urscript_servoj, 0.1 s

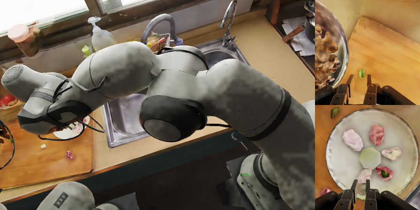R joints 48 56 15 -64 -10 121 24, 406 363 78, -3 6 -100, 59 -81 -7, 17. L joints 46 28 -7 -116 6 143 16, 459 683 59, 0 -1 -100, 32 -95 1, 27. Camera -4 -2 807, 46 -2 -89, -28 -95 -12
servoj([0.8326, 0.9820, 0.2696, -1.1163, -0.1726, 2.1051, 0.4191]) # right
rq_move(205) # right
servoj([0.8065, 0.4842, -0.1145, -2.0280, 0.1057, 2.5031, 0.2765]) # left
rq_move(177) # left

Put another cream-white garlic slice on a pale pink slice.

servoj([0.8362, 0.9989, 0.2659, -1.0977, -0.1769, 2.1033, 0.4179]) # right
rq_move(255) # right
servoj([0.8158, 0.4731, -0.1177, -2.0801, 0.0972, 2.5939, 0.2867]) # left
